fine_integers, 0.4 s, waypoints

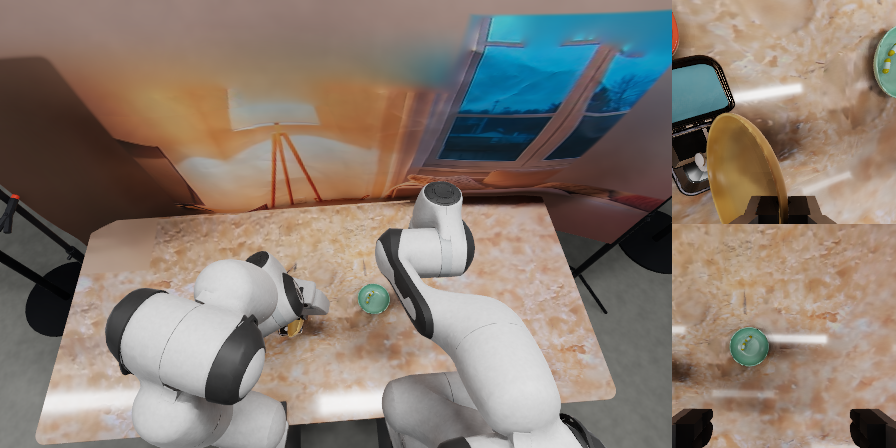R 329 -221 315, -2 1 -100, 2 -100 -1, 78. L 270 86 109, -17 -29 -94, -14 -94 31, 5. Camera -99 -12 1235, 51 -1 -86, -5 -100 -2
32857,-22135,31484,-31306,-262,300,7800,27042,8604,10877,28146,-2325,-2110,467

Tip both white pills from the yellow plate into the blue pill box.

32857,-22135,31484,-31306,-262,300,7800,27363,9926,11335,26851,-2240,-2097,0
